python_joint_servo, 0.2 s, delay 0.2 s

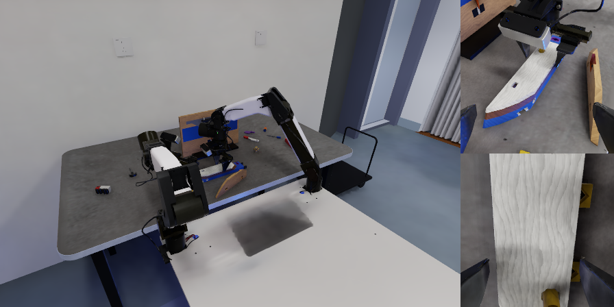R joints 44 120 97 -65 1 -47, 301 -23 38, 0 -1 -100, 100 2 0, 66. L joints -3 42 33 -35 48 37, 208 165 172, 44 -76 -49, -86 -50 0, 88. Camera -577 430 666, 75 -43 -49, -50 -87 0
right.servo_j([0.776, 2.099, 1.700, -1.127, 0.017, -0.823])
right.gripper.move(0.066)
left.servo_j([-0.047, 0.740, 0.583, -0.603, 0.831, 0.648])
left.gripper.move(0.088)

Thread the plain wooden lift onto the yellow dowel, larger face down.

right.servo_j([0.749, 2.003, 1.740, -1.213, -0.021, -0.804])
right.gripper.move(0.088)
left.servo_j([-0.420, 0.986, 0.717, -0.584, 0.535, 0.470])
left.gripper.move(0.033)
